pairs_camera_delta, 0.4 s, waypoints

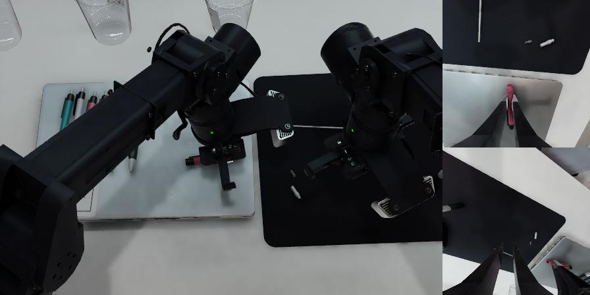R 181 25 834, 3 45 89, -89 42 -18, 17. L 9 9 900, 20 42 89, 14 88 -45, 9. Camera 849, -2 -44 -90

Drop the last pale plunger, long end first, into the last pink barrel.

R: position x=-2 y=+0 z=+0 rotation rx=-0.2 ry=-3.9 rz=-7.1 grip=-1 | L: position x=-2 y=-5 z=-11 rotation rx=-0.2 ry=-0.7 rz=+0.1 grip=-9
